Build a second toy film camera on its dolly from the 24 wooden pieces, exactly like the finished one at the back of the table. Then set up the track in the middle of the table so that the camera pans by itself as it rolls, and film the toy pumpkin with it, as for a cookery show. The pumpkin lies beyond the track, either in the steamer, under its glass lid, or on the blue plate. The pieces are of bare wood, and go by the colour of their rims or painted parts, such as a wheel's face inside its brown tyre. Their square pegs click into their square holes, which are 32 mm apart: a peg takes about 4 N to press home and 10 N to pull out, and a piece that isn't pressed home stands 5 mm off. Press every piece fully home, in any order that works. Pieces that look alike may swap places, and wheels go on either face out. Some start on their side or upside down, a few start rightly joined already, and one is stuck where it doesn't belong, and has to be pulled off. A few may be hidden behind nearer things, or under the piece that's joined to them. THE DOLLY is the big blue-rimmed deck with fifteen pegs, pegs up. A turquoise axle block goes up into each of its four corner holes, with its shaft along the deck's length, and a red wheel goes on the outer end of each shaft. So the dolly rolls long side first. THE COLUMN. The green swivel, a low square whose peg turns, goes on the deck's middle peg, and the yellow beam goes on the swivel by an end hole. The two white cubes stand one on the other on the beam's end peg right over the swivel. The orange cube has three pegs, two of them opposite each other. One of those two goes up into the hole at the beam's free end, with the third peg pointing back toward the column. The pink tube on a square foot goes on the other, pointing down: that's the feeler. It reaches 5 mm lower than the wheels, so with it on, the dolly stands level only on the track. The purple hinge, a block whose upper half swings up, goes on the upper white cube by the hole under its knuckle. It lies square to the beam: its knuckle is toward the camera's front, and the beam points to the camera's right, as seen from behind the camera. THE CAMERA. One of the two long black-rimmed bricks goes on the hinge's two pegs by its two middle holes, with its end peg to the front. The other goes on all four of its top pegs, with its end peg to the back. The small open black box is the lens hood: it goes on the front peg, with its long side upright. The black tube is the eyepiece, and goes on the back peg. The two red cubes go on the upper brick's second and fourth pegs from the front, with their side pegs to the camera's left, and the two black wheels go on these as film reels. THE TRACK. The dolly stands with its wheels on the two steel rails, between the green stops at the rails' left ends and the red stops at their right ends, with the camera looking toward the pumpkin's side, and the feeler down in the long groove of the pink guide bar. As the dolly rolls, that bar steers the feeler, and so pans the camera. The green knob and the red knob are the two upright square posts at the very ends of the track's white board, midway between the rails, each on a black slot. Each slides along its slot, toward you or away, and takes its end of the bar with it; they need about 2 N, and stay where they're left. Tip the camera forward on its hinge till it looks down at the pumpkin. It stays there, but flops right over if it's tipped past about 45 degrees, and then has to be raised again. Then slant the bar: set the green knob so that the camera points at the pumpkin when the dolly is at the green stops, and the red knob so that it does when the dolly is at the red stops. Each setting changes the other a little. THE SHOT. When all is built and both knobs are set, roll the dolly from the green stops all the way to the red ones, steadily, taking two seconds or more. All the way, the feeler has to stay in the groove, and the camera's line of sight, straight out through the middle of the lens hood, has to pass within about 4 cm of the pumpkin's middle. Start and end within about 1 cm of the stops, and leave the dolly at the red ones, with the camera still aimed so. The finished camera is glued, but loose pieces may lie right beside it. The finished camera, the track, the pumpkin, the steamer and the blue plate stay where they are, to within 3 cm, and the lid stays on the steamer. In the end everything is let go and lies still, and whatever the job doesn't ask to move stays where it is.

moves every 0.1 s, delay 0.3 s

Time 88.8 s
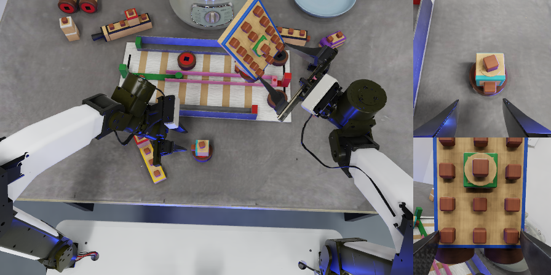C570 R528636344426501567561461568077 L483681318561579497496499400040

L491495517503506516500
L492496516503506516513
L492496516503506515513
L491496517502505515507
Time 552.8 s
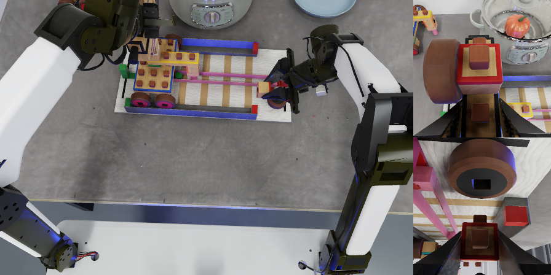C570 R530682352429570503497501400031 L464628364506569572600499493031

L500503500
L500503500
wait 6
L499502500
L499503500
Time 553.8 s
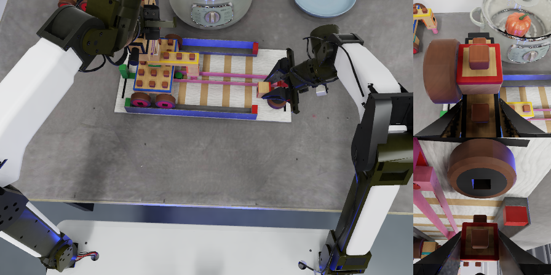C570 R530682352429570503497501400031 L464629364505569572600499493031

L499502500
hold
hold
hold
hold
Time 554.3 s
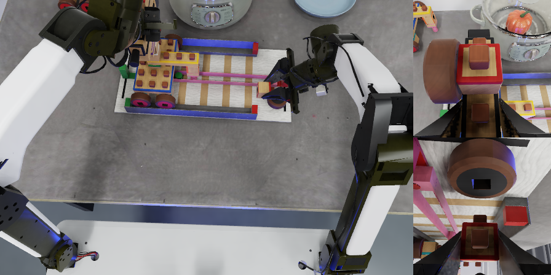C570 R530682352429570503497501400031 L464631364505570571600499493031

L499500500499499500490
hold
L499502499
L499504499
L500505499
L500503499499500500490
L500502498
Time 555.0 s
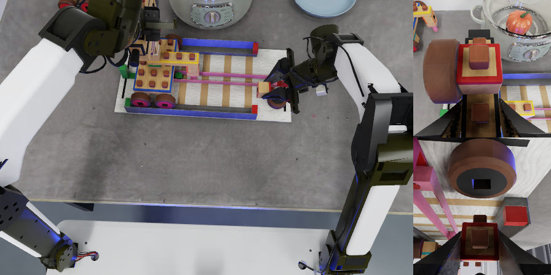C570 R530682352429570503497501400031 L464630364505570571600499494031

L500501498
hold
L500501498
L500501499
L501501501
L499501501
L498501500
L498501498
L498501497
L499501496
L501501496
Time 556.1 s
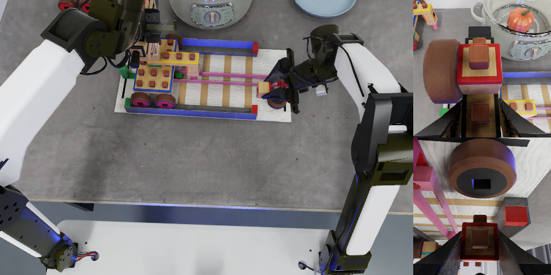C570 R530682352429570503497501400031 L464632364505570571600499494031

L502501497
L503501498
L502501500
L501501502
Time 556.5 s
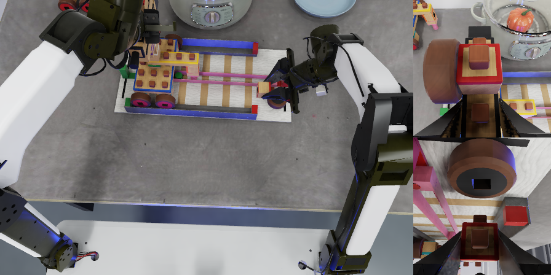C570 R530682352429570503497501400031 L464632364505570571600499494031

L499501502
L498501502
L499501500
L500501498
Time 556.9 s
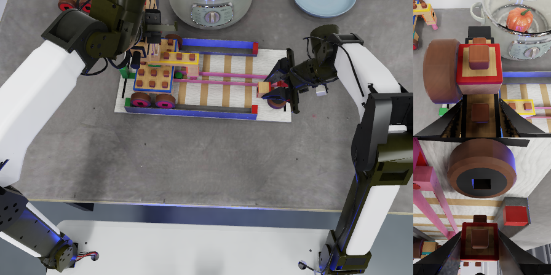C570 R530682352429570503497501400031 L464632364505570571600499494031

L500504498498501500490
L500506497497501500490
L501509496496501501490
L501513494495502501490
L500516493494502502490
L500519493492502502490
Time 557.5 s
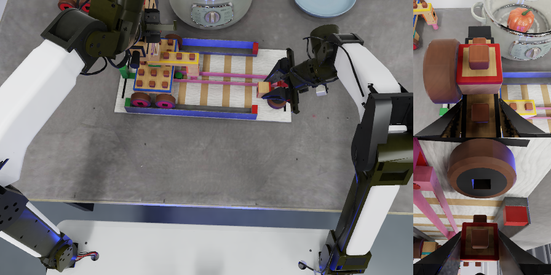C570 R530682352429570503497501400031 L464632364505571571600499494031

L500522492491502503490
L500525490490502503490
L500528490489502504490
L500531489488503504490
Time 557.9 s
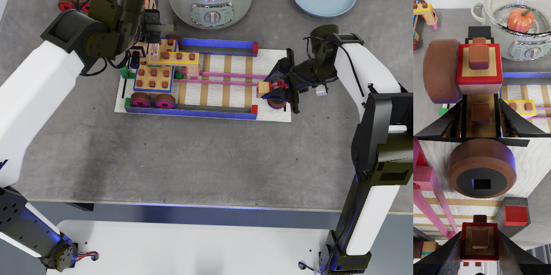C570 R530682352429570503497501400031 L464632364505570571600499494031

L499534488487503504490
L499537486485503505490
L500540485484503505490
L499544484483503506490
L499546483482504506490
L499549482480504506490
L499552480479504507490
L499554478478504507490
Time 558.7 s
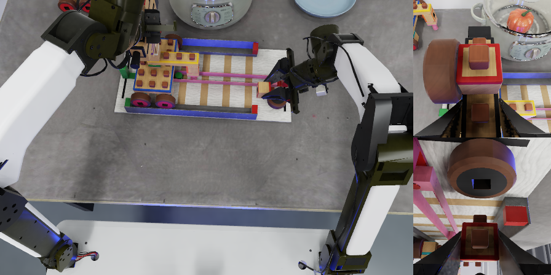C570 R530682352429570503497501400031 L464632364505570571600499495031

L498557477477504507490
L498560476476505507490
L498562475475505507490
L498564474474505508490
L499565473474505507490
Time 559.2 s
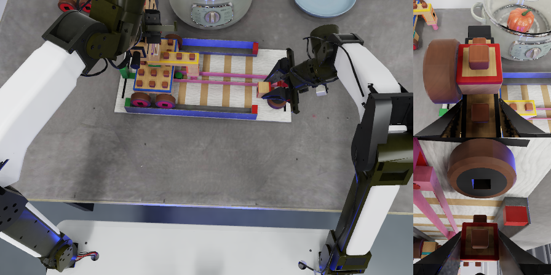C570 R530682352429570503497501400031 L464632364505570571600499495031

L498567472473505507490
L498567472473505507490
L498570471472505508490
L498570471472505508490
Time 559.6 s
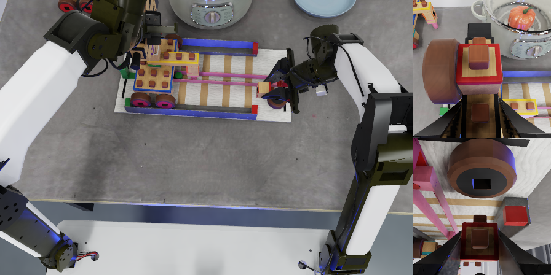C570 R530682352429570503497501400031 L464633364504571571600500494031

L498569471472505508490
L498569471472505507490
L498569471472505507490
L498569471472505507490
L500500500500500500490
hold
L500513499496500502490
L500513499496501502490
L500513499496501502514
L501513499496501502514
L500513499496501501511
L500508498497500501500
L500506498
L500505498
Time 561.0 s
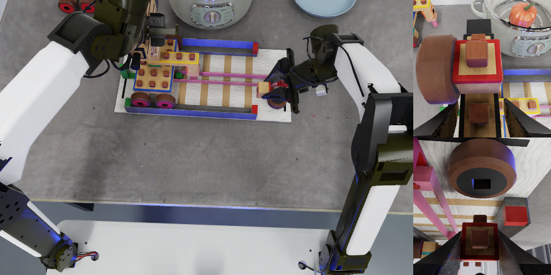C570 R530682352429570503497501400031 L464635364503571570600501494043

L500505498
L500506498
L500505498
L500505498
L500504498
L500500496
L501496494499501500500
L501492491
L501488487500500500500
L500485483
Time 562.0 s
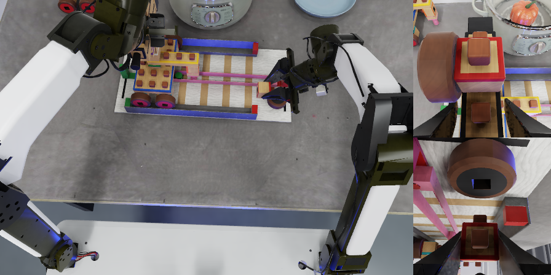C570 R530682352429570503497501400031 L463635364503572569600501495044

L499484481
L498485481
L499488482
L499491485
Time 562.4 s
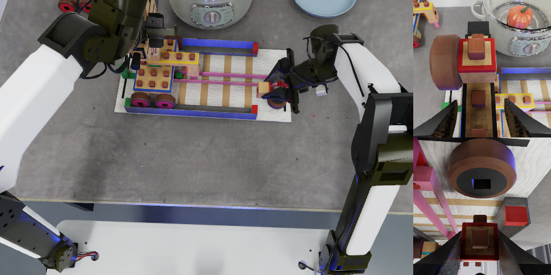C570 R530682352429570503497501400031 L464629360504571571600501494044

L499496489
L499497491
L499496491
L499496491
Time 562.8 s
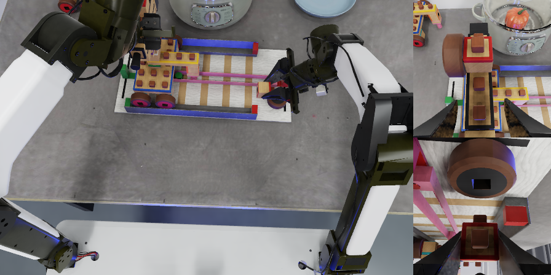C570 R530682352429570503497501400031 L464624355504570571600500494044

L499496492
L499498493
L499497493
L499497492
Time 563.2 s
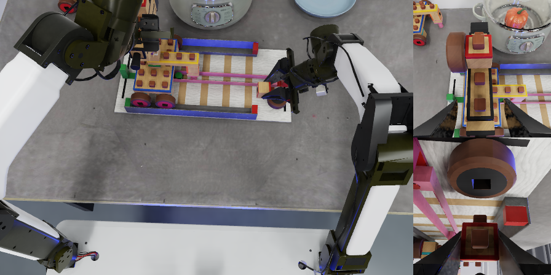C570 R530682352429570503497501400031 L463622352504571571600501494044

L499498494
L499501496
L499502497
L500502497
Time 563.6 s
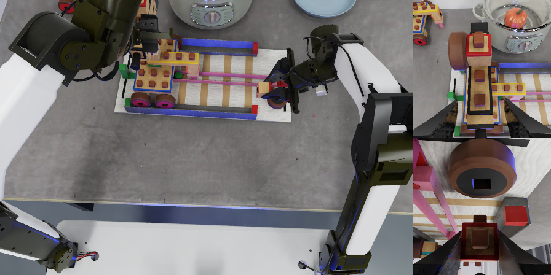C570 R530682352429570503497501400031 L463620351504571571600501494044

L500502497
L499502498
L499502498
L499502498
L499502498
L499502498
L499502498
L499501498
L500501499
hold
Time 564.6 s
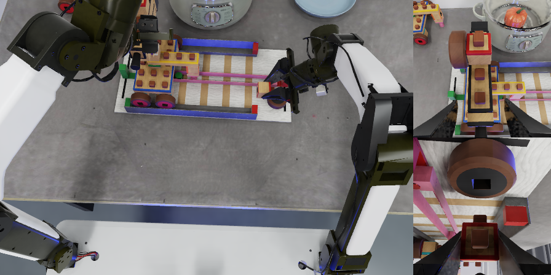C570 R530682352429570503497501400031 L463620350503571570600501494044

hold
R503500500500499500490
R505500500
R511500500500498501490
R516502500499497502490
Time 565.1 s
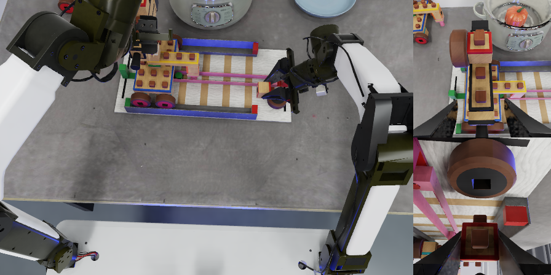C570 R530682352429570503497501400031 L463620350503571570600501494044

R511502499499497501490
R509502498
R508501499500497501490
R510502499499497501490
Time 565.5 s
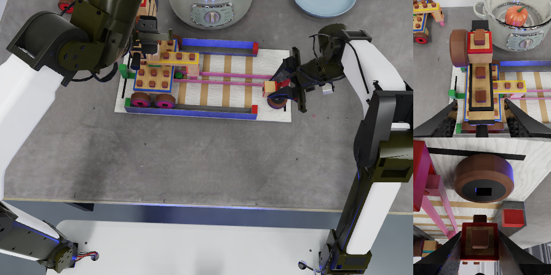C570 R535682352428569502499501400031 L463620350503571570600501495044

R509502499
R507502498
R506503499500498501490
R507504499
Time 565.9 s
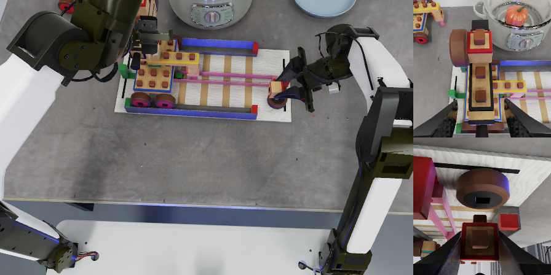C570 R538682352428569500501501400031 L463620350503571570600501495044

R505505499
R502504500
R500503500
R500503500
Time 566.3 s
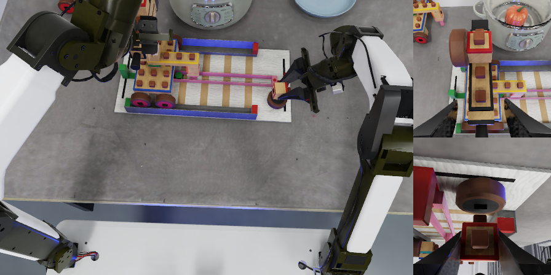C570 R541683351427569499503501400031 L463620350503571570600501494044

hold
hold
hold
hold
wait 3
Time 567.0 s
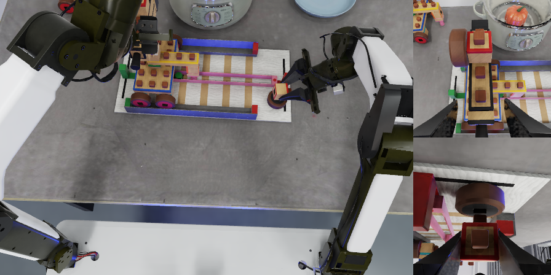C570 R541683351427568498504501400031 L463620350503571570600501494044

hold
R500500500499500501490
R500501500
R500502499
R501503499
R501504499
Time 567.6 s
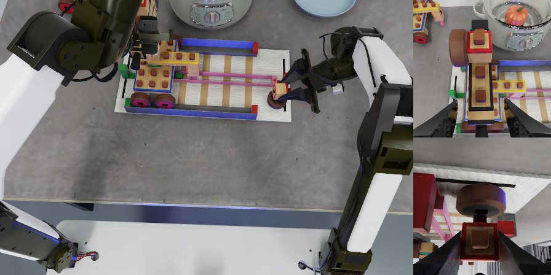C570 R541684351427568498504501400031 L463620350503571570600501494044

R501504499
R501503499
R500502499
R500502499
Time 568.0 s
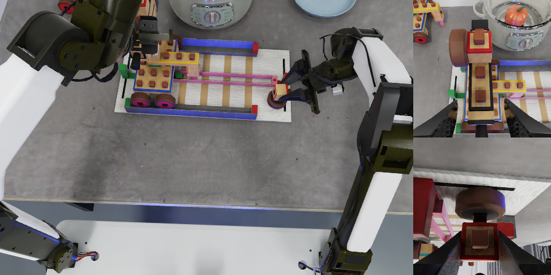C570 R541685351426568497504500400031 L463620350503571570600501494044

R501501499
R502501499
R502501500
R501501501
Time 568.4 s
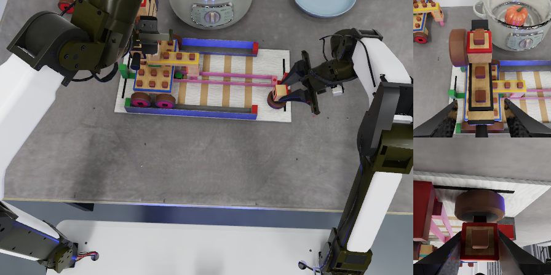C570 R541685351426568497504500400031 L463620350503571570600501494044

R499500502
R498500501
R496500499
R496500497
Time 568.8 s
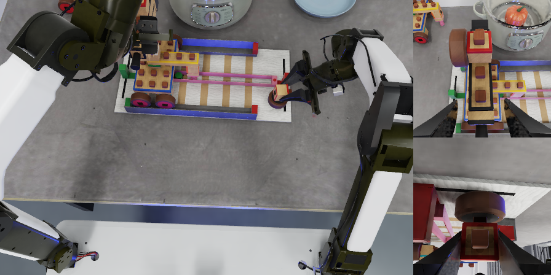C570 R542685352426567498504501400031 L463620350503571570600501494044

R497500496
R499499496
R500498496
R502498498
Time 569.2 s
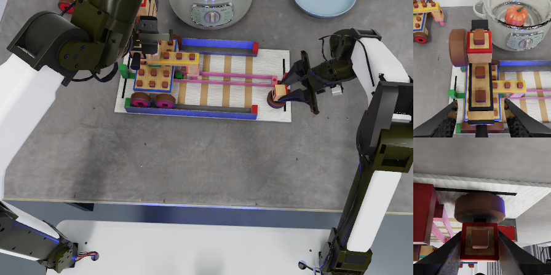C570 R541686351426567497504500400031 L463620350503571570600501494044

R503498499
R502498501
R501498502
R501500501500499499490
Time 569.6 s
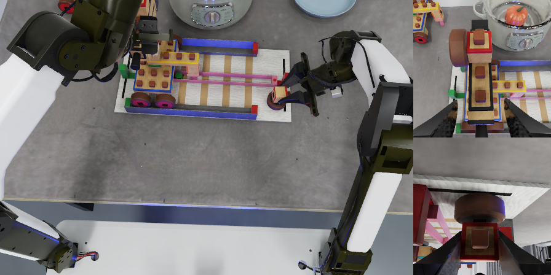C570 R541686350426567497504500400031 L463620350503571570600501494044

R500503499
R501506498499499498490
R502508498498499497490
R502507498499499497490
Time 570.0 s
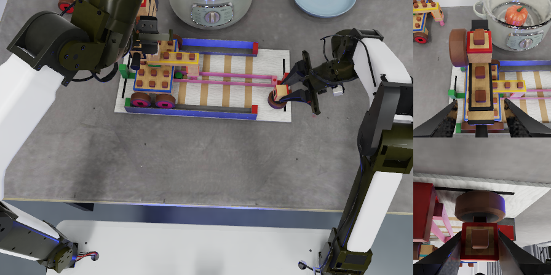C570 R542685351426567498504501400031 L463620350503571570600501494044

R503508497499499496490
R504511497499499495490
R504510497499499495490
R505512497498499494490
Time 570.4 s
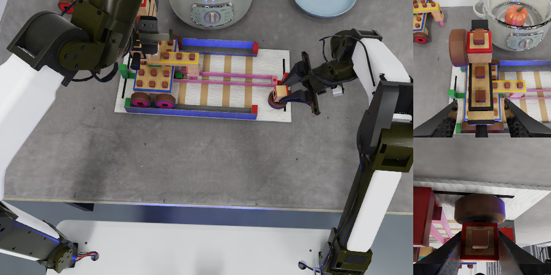C570 R542686351426568497504500400031 L463620350503571570600501494044

R506515496498499493490
R506514496498499493490
R507517495498499492490
R508520494497499491490
R508520495497499491490
R509522494496499490490
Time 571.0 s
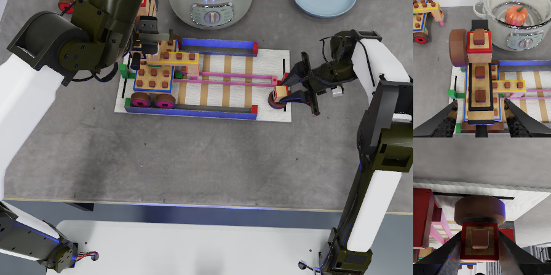C570 R542687351426568497504500400031 L463620350503571570600501494044

R510525493496498489490
R510525493496498489490
R500500500500500500490
hold
R500503499
R501503500
R502507499499500498490
R503510498499499496490
R505513498499499495490
R506516497498499494490
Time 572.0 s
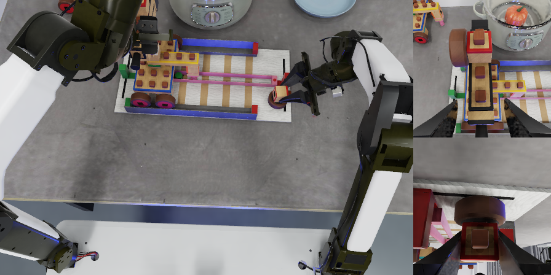C570 R542687351426567497504500400031 L463620350503571570600501494044

R507519496499499493490
R509522495499498492490
R510525494498498492490
R511528493496497492490
R511528493494497490490
R511528493493497488490
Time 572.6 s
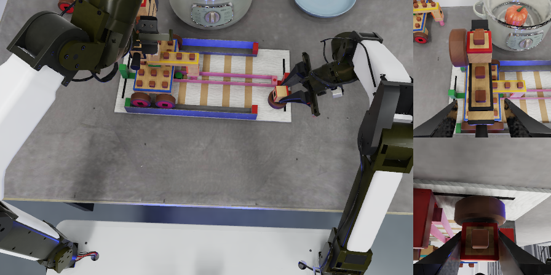C570 R542687351425566498503501400031 L463620350503571570600501494044

R511528492494497485490
R511528492495497483490
R512528492497497482490
R512527493498497482490
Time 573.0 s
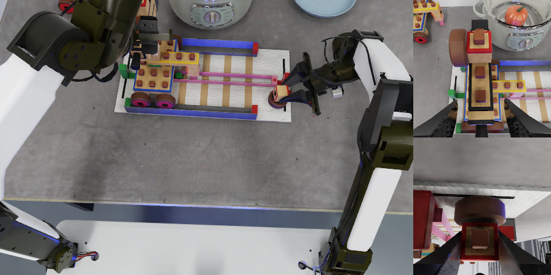C570 R542686351423564497503498400031 L463620350503571570600501494044

R513527493500497484490
R513527494501498486490
R512525494501498489490
R512524495500498491490
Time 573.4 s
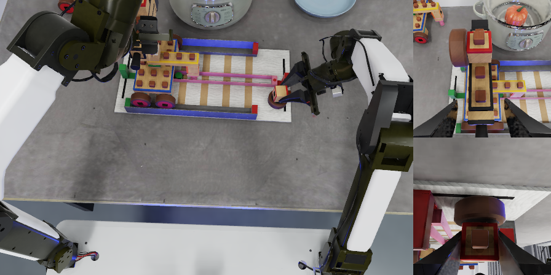C570 R542687351427568497503499400031 L463620350503571570600501494044

R512524495499498492490
R511525495498497493490
R511525494495497492490
R511525494494497490490
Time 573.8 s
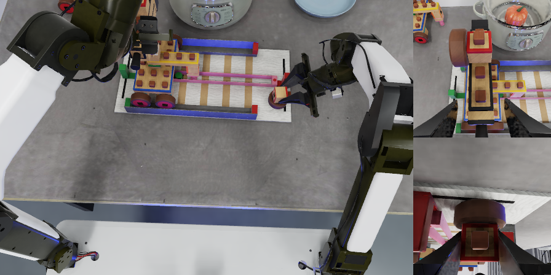C570 R542687351426568499503502400031 L463620350503571570600501494044

R510522494496497489490
R509519495497498489490
R507517495498498490490
R506514496499498491490
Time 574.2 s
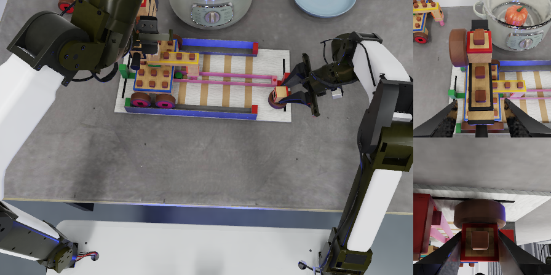C570 R542687351424565497503500400031 L463620350503571570600501494044

R505512497499498492490
R503509498499499494490
R502506498500499496490
R501504499500499497490
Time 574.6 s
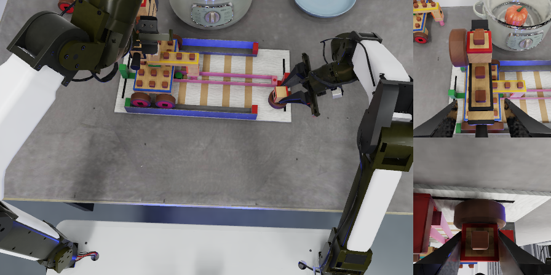C570 R542687351425566497504500400031 L463620350503571570600501494044

R501504499
R501504499
R501505499
R501505499
R501504499
R501504499
R501504499
R501505499
R501505500
R501504499
R501504499
R501505499
R501505499
R501504499
R501504499
R501505499
R501505500
R501504499
R501504499
R501505500
R501505499
R501504499
R501504499
R501505499
R501505499
R501502499 L501501499500502501500
R501500499500500498490 L501502498501504502500
R500493499500500499490 L503503495503508503500
R500487499 L505502493505512505500
R498480498501499500490 L506500492506515506500
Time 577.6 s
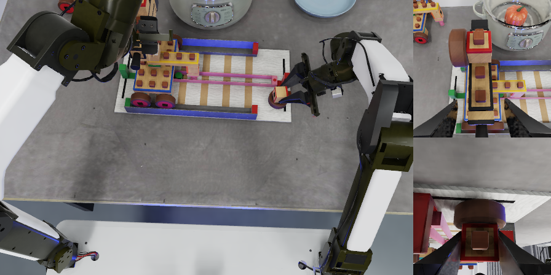C570 R542687351426567497504500400031 L463620350503572570600502493044

R497477497502498500490 L507501491507517508500
R493479493506495500490 L507502490508518508500
R489481491509492500490 L508501490508519508500
R485486489513489500490 L508501491509519508527
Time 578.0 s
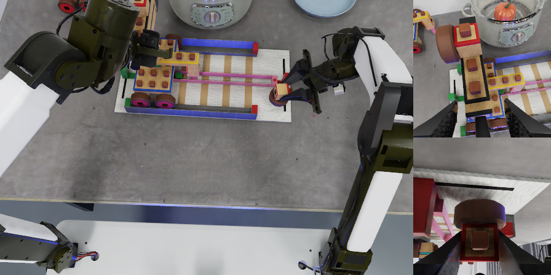C570 R542683351426567497504501400031 L464622346509568572597509479044

R484491487516488500490 L508502490509519509527
R483492488518487500490 L508502490508519509515
R483492490519487500490 L507502490508519508500
R483492490520487500490 L507503489508519508500
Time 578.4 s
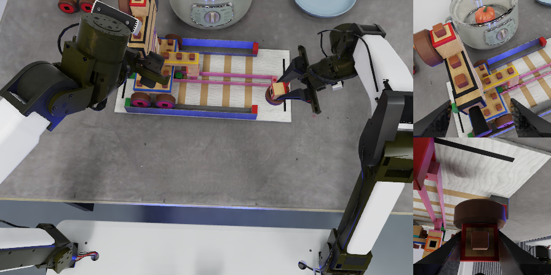C570 R537677347426567497515513402031 L466624342520563575589521459062

R483492490520487500490 L508503489509519508500
R483491490520487500490 L508504489509519508500
R483492490520487499490 L507504489508519508500
R483492491520487499490 L507505489508519508500
